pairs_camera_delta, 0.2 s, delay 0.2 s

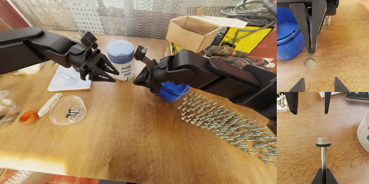R -8 -38 337, -76 18 63, 24 -82 52, 5. L -87 -57 314, 86 42 29, -23 83 -51, 32. Base. Camera 410, 1 -52 -85

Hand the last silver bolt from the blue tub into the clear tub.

R: position x=+0 y=+0 z=+0 rotation rx=-0.1 ry=+0.2 rz=+0.1 grip=-5 | L: position x=+23 y=-3 z=+6 rotation rx=-0.2 ry=+0.3 rz=-1.1 grip=+1 | base forward=+0 left=+0 turn_left=+0.0
